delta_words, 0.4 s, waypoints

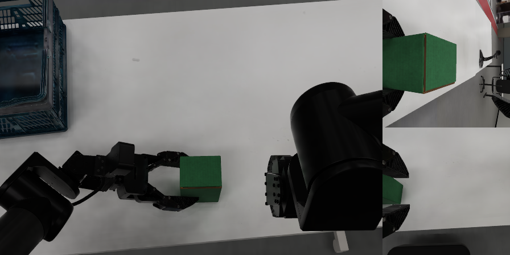R 150 722 197, 0 96 29, 1 29 -96, 42. L 3 862 241, 92 39 2, 2 0 -100, 65. Camera 905, 0 92 39, 100 0 0

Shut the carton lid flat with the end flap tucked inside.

R right 14 up 4 near 1 tipaway 0 close 1 L tipaway 0 close 15
